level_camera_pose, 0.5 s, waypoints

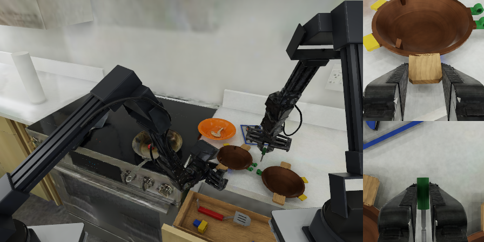R 321 546 637, 24 85 47, 88 1 -47, 12. L 142 566 557, 68 37 63, 68 0 -73, 35. Camera 596, 0 54 84, 100 0 0
R580637409524585547588501453012 L536642389568537563568500427035

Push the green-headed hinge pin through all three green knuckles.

R581638408524585546588500453000 L536641389567537564569501427000
